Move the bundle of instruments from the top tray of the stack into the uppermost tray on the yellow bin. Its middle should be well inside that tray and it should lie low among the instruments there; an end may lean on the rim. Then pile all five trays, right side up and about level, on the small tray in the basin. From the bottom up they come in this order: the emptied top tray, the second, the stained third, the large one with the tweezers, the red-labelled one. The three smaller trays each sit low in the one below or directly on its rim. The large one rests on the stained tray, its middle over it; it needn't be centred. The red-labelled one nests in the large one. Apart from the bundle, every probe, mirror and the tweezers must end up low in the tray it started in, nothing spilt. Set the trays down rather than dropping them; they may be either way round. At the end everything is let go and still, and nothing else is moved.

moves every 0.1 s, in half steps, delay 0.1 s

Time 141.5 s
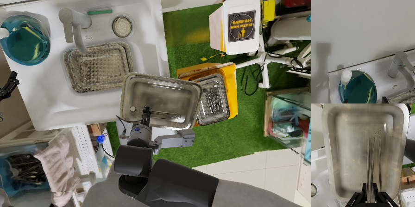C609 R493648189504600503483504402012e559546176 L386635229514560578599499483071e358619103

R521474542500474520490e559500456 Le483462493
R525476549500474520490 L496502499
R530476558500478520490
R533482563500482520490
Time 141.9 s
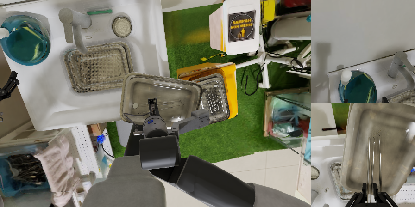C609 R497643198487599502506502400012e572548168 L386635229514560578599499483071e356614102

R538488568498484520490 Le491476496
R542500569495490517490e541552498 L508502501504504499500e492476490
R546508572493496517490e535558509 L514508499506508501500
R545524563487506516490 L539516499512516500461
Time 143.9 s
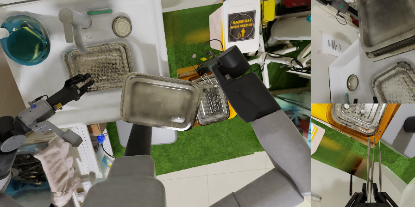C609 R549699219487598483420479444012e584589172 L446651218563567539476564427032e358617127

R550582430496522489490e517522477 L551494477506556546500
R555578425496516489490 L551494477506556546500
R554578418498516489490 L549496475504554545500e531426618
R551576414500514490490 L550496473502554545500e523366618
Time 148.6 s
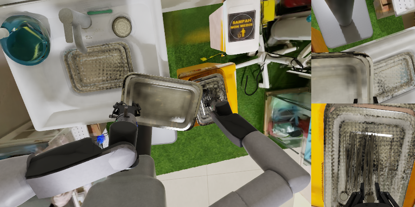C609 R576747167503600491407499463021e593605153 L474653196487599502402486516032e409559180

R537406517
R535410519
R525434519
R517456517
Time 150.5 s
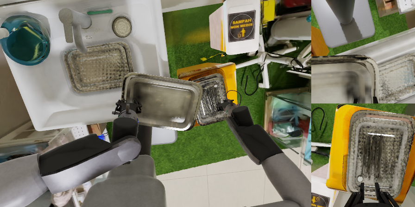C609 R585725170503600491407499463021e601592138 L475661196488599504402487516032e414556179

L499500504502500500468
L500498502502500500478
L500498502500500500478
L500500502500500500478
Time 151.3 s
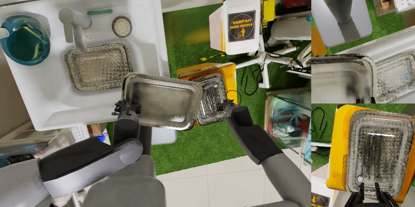C609 R585725170503600491407499463021e601592138 L474659196485599505403484516022e415553178

L499472504e518464481
L492480509504500503490
L474490509
L458496508
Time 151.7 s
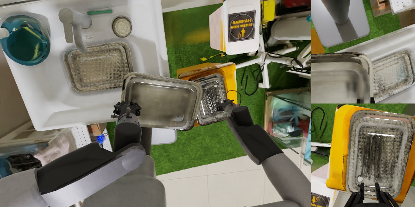C609 R585725170503600491407499463021e601592138 L473654196483598506403482517019e417548175

L449500511
L449502511e474482485
L468510506e488486490
L483518505500498498490
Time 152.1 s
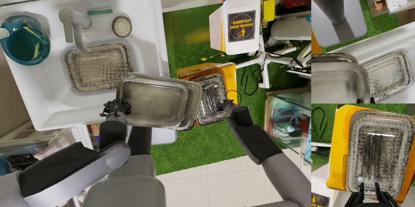C609 R585725170503600491407499463021e601592138 L466655197483598505403483517019e412546173

L491518502
L494512501
L495506503500500500514
L495504503500500500508
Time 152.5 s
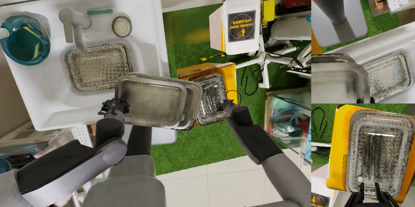C609 R585725170503600491407499463021e601592138 L464657198485599505403484517020e411547173

L496502501500498500506
hold
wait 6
L500500500498500491500
L502500500495502481500
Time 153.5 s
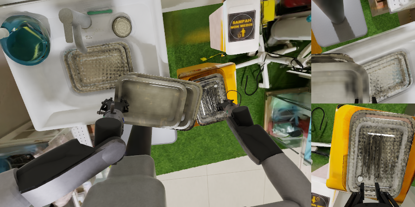C609 R585725170503600491407499463021e601592138 L464657198486599505402485516027e408547173

L502500502491502462500
L502500500488500447500
L498502500484498444500
L501502496484500444500
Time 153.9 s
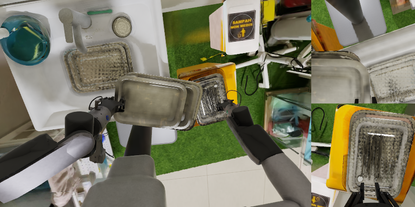C609 R585725170503600491407499463021e601592138 L465657198515599499403515518027e392553170

L505504497486498444500e396588468
L506506499488496447500e411594467
L511508498488498447500
L509508498489498449500
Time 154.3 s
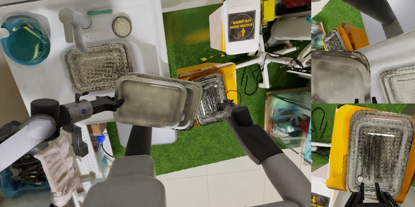C609 R585725170503600491407499463021e601592138 L467658198547588491414548516027e374567165

L504508499492496458500
L504506501492496468500
L502504500495498483500
L500502502497500493500
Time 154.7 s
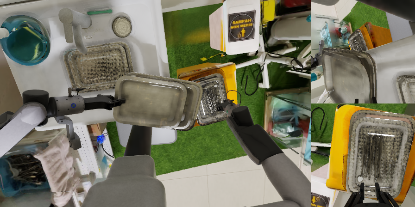C609 R585725170503600491407499463021e601592138 L469659197573568487433574512027e366581160

L500498502500500498472
L499500504500500500472
L500500502500500500484
L500500502500500500491
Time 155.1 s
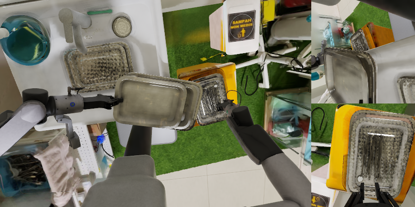C609 R585725170503600491407499463021e601592138 L468659197574566486435575511010e366582159

L500500502500500500491
L500500500500500500491
L500494502500500498491
L500490502501500496491
L493480503500500490491
L489470504498500487491
L486474508500498490491
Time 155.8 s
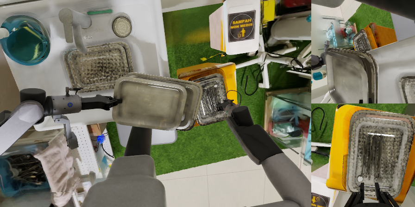C609 R585725170503600491407499463021e601592138 L467657197576563486438578511010e365582158

L490478508501500494491
L495486503
L499492504
L501494504
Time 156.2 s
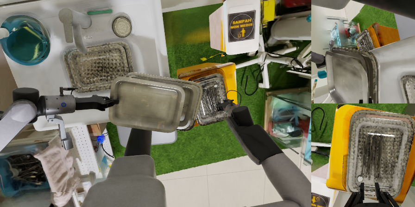C609 R585725170503600491407499463021e601592138 L466654197578561485440580511010e363583156

L502494502
L502494502
L502494502
L502494502
L502494502
L502496502
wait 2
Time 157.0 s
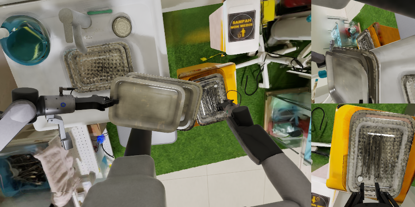C609 R585725170503600491407499463021e601592138 L466654198579560486441580511010e363583156

hold
L486498501500498500491
L471500501500494500491
L440500503500490500491
L418502501500488500491
L396502503500482500491
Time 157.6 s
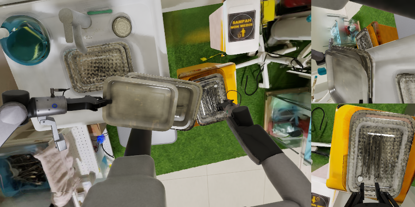C609 R585725170503600491407499463021e601592138 L457654198579560489440580509010e359583150

L386500501500480500491
L382500502500480500491
L381500506500480500491
L380500508500480500491
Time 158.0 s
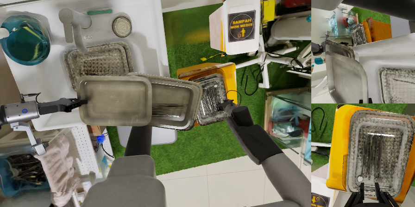C609 R585725170503600491407499463021e601592138 L435654198580561499440580501010e352584134

L380500508500480500491
L387506503500482500491
L392514502500484500491
L415530498500488500491
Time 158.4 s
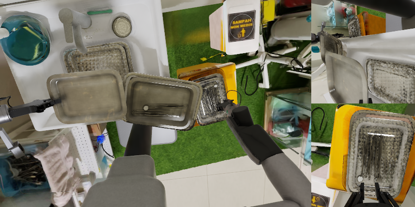C609 R585725170503600491407499463021e601592138 L412655199579561508440580495010e350586123

L433544498500492502491
L462562497497496507491
L482572499496498511491
L509574508496500511491
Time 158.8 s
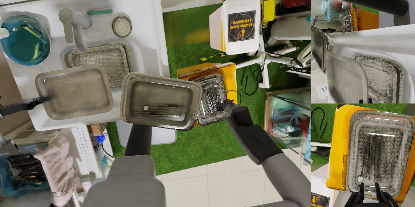C609 R585725170503600491407499463021e601592138 L400664199576563512437577492010e350587123

L519574516496500511491
L525568527496504509491
L524566537499504508491
L520564544
